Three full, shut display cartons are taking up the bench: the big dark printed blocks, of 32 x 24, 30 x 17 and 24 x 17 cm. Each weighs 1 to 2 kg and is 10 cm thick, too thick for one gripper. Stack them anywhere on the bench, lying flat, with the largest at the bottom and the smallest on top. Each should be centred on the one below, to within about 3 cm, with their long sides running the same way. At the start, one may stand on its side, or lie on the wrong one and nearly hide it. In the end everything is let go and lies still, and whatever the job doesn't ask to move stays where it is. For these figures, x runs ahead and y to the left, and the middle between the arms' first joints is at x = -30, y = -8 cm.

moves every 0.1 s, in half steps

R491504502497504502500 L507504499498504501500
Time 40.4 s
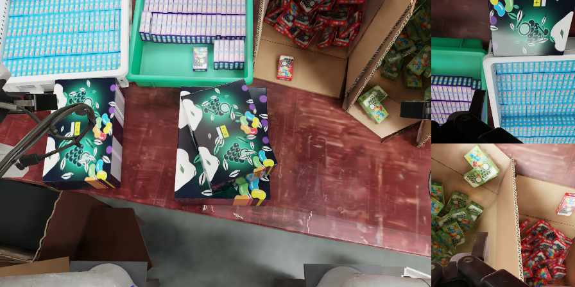C570 R597643317501589546400501500089e580597168 L416641320501589546400501500089e429596171

R485510504495508506500 L517510499496508501500
R471516508489514511500 L532518498492516503500
R457522510485520517500 L544524498488522504500
R444528513479526522500 L560530496484530505500
R434532516473532524500 L569536494482536506500
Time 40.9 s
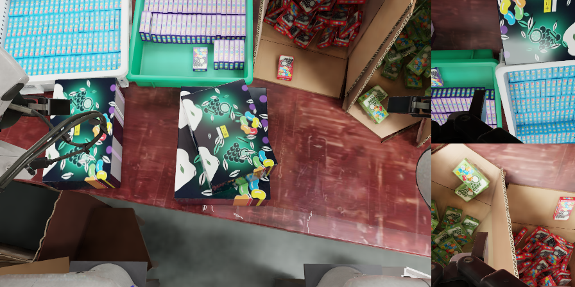C570 R591647318498591541401494510089e579593172 L421645320503591542400499510089e426595173

R427534517470536526500 L576540494481540505500
R422536520467538526500 L582540495478542504500
R420538521464540525500 L585542492478544502500
R420538521463542524500 L586542494478544502500
R420538521462542522500 L586538494480546500500
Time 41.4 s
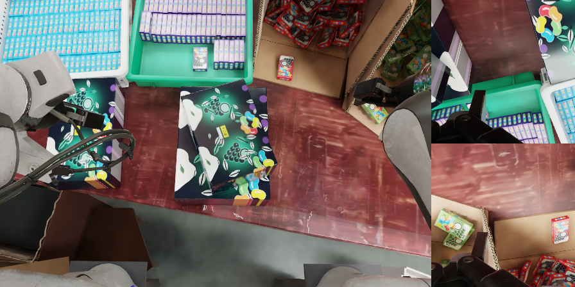C570 R578655321492596525408483535089e578583184 L435654319510595531406498534089e419590179

R420538521462542522500 L585536495479546499500
R419536520460542521500 L585534495479546499500
R419536520462544519500 L583534496480546498500
R419536520461544518500 L583534496479546496500
R419536520459544516500 L583534499479546493500
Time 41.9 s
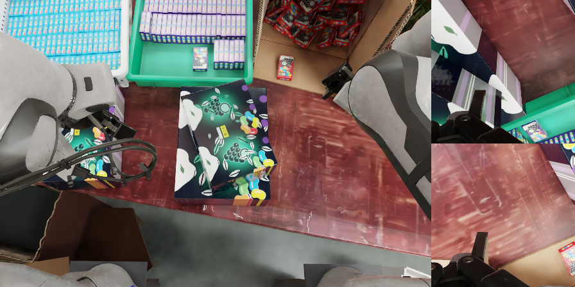C570 R565662324485598510421482558089e577575199 L449661317515597519417501556089e414584188

R419536520458544515500 L583534499481546492500
R420536521457542513500 L582534502483546491500
R420536521457542510500 L584534503484546489500
R422536520456542509500 L583534506486546488500
R422534520455544507500 L585534508487546487500
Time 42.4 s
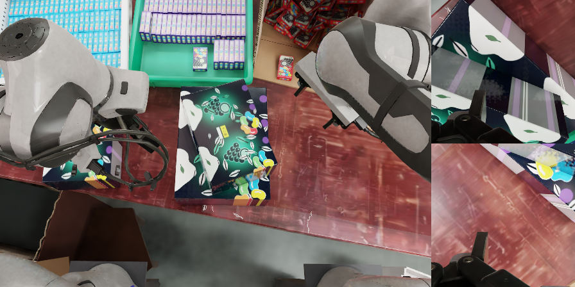C570 R551670327478597492440493579089e577570218 L463669315522597505436511576089e411578202

R422534520455544507500 L586536509487546487500
R426532522455540504500 L581534510489542486500
R429530520457538503500 L577534511489540486500
R438524518461532502500 L567528511490536487500
R444518516466530501500 L560524512493530488500
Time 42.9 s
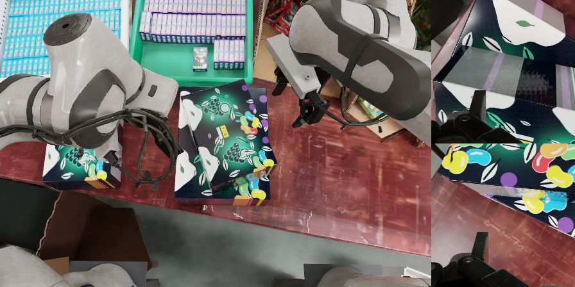C570 R538678330472592474461514591089e577570238 L478677314529595490460521589089e413572218

R456510512473522501500 L547516512494524489500
R465504507478518502500 L537510512495518491500
R477496503484512502500 L524502512498512494500
R484490499488508501500 L516496511498508494500
R489488496493506501500 L512492509501504494500
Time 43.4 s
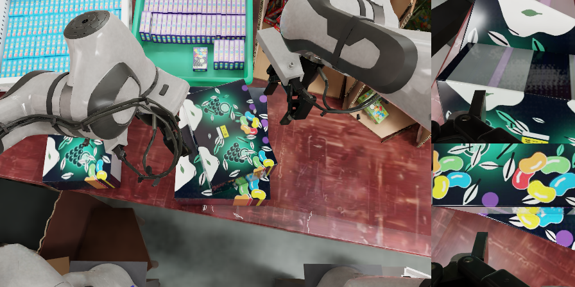C570 R533681333469590468469522592089e577571247 L482680315530594486468524592089e416571224

R492486493494504502500 L511492507501504494500
R494486492496504501500 L509492505
R494488492496504501500 L509492505
R497488492 L508492504
R498492494 L505496504
